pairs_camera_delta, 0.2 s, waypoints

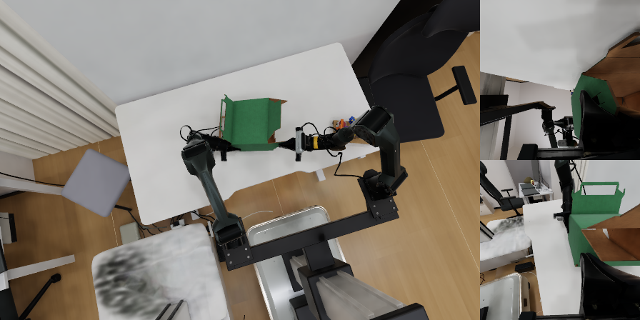R 180 -62 1140, -89 5 45, 4 -98 20, 0. L -11 -53 1244, 82 17 55, 6 -97 22, 3. Camera 1255, 0 -21 -98

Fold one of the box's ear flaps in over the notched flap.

R: position x=-5 y=-23 z=+15 rotation rx=-1.3 ry=+1.1 rz=-0.3 | L: rotation rx=+0.0 ry=-0.1 rz=+0.1 grip=-3
